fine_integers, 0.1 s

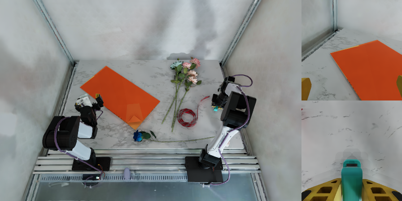R 348 -446 30, 8 -5 -100, -34 -94 2, 20. L 353 353 124, 94 30 -16, 32 -94 13, 93. Camera -162 -8 967, 51 -1 -86, -1 -100 1
34849,-44603,2991,30545,-5284,1360,1955,35299,35255,12386,-22465,-5037,-19569,9300

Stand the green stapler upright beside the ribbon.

36129,-44909,2508,30612,-5186,2287,40,35303,35258,12410,-22456,-5040,-19580,9300
